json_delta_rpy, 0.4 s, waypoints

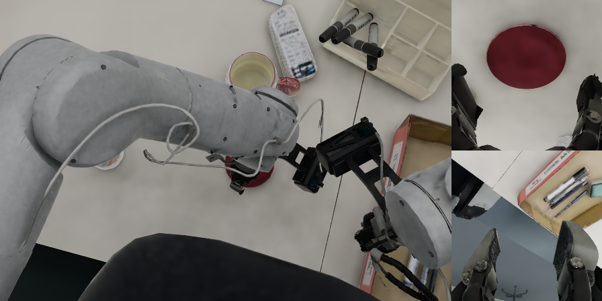R 283 -176 295, 0 -1 -100, 71 -71 0, 59. L 366 13 34, 0 0 -100, -98 17 0, 103. Camera 183 5 1018, 19 6 -98, 28 -96 0

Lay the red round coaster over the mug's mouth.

{"right": {"position": {"x": 0.1, "y": 0.1, "z": 0.1}, "grip": 0.50}, "left": {"position": {"x": -0.3, "y": 1.1, "z": -23.4}, "rotation": {"roll": -0.1, "pitch": 0.0, "yaw": 0.1}, "grip": 0.87}}
